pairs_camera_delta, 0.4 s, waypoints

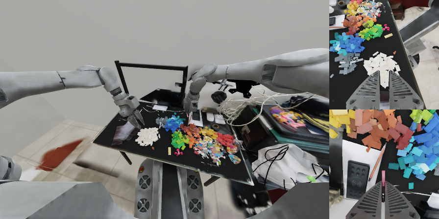R 195 26 791, 1 58 82, -100 1 1, 6. L -155 105 600, 39 79 47, -42 60 -68, 25. Base. Camera 597, -1 -75 -67

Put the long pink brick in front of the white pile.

R: position x=+0 y=-3 z=-1 rotation rx=+0.1 ry=-0.6 rz=+0.1 grip=-5 | L: position x=+0 y=+0 z=+0 rotation rx=+0.2 ry=+0.0 rz=+0.0 grip=-1 | base forward=+0 left=+0 turn_left=+0.0
